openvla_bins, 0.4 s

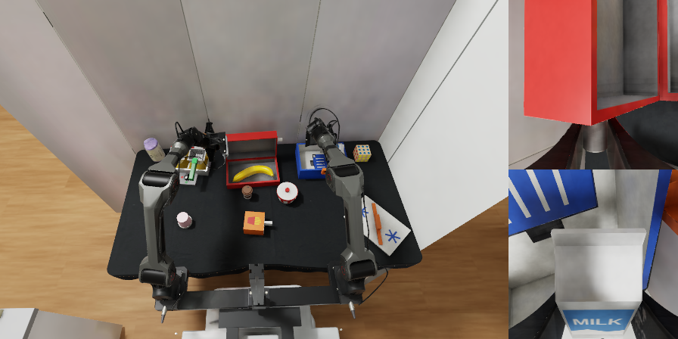R 351 -91 1189, 54 29 79, 11 -96 27, 42. L -153 -111 1180, 36 2 93, 8 99 -6, 16. Camera 1042, -3 -55 -83

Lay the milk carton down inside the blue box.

128 136 139 128 128 128 0 128 128 128 128 128 128 0
